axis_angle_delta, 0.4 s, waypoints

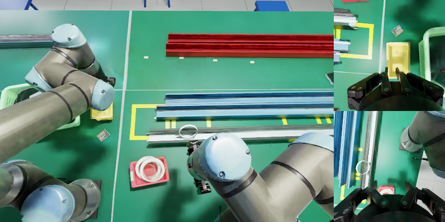R 103 -97 178, -1 0 -100, -99 -16 1, 88. L 434 259 104, 0 0 -100, -8 100 0, 28. Camera 72 0 755, 38 -2 -93, -2 -100 2

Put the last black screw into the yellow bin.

right position: 0.0 0.0 0.0; rotation: 0.24 -0.96 -0.17 0.1; gripper: 8.8
left position: 12.7 7.5 2.6; rotation: -0.01 -0.01 -1.00 16.4; gripper: 7.0
